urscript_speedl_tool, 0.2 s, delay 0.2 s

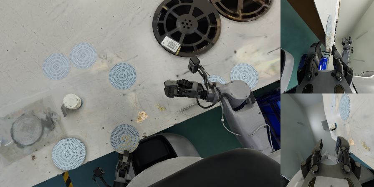R 101 724 147, -97 17 18, 12 96 -24, 44. L -61 856 -120, 16 20 97, 3 -98 20, 30. Camera 859, 0 99 16, 100 0 0

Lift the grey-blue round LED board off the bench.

speedl(in_tool([0.003, -0.005, 0.088, 0.06, -0.18, -0.04]), a=5) # right
rq_move(164) # right
speedl(in_tool([0.001, 0.034, -0.007, -0.02, 0.00, 0.00]), a=5) # left
rq_move(255) # left
